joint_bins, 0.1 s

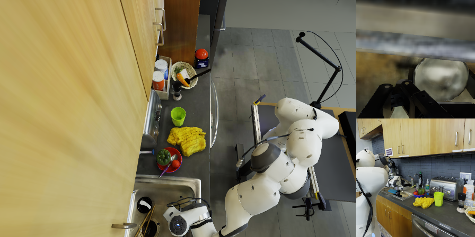R joints 60 65 -25 -82 34 136 18, 513 453 15, -7 -1 -100, -7 100 0, 67. Camera 532 422 1226, 3 -45 -89, -100 -6 -1

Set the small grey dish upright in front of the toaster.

129 124 127 125 127 126 128 140
